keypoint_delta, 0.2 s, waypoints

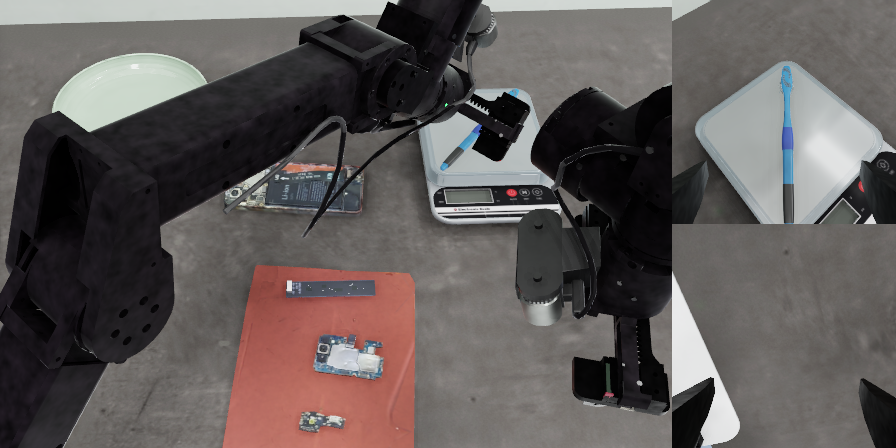R 207 488 271, 1 100 -1, 22 1 98, 87. L 134 488 561, 47 65 60, 77 4 -64, 87. Camera 612, 0 78 63, 100 0 0

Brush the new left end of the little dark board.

R500500500499500495501500504 L501495499504498497497498503
